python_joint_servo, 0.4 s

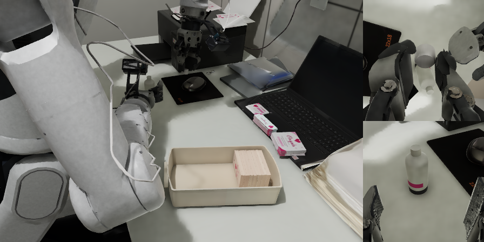R joints -64 -64 6 -95 -65 13 -11, 257 162 101, 44 89 -8, 90 -45 0, 85. L joints 9 -53 -6 -94 1 -13 -84, 370 122 168, -18 -15 -97, -90 -38 23, 19. Camera 58 -647 551, 30 76 -58, 93 -36 0
right.servo_j([-1.119, -1.118, 0.104, -1.651, -1.136, 0.228, -0.201])
right.gripper.move(0.085)
left.servo_j([0.155, -0.922, -0.112, -1.637, 0.020, -0.225, -1.466])
left.gripper.move(0.019)

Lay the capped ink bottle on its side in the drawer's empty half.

right.servo_j([-1.125, -1.306, 0.096, -1.393, -1.142, 0.217, -0.271])
right.gripper.move(0.087)
left.servo_j([-0.220, -1.290, 0.432, -1.320, -0.323, -0.145, -1.528])
left.gripper.move(0.000)
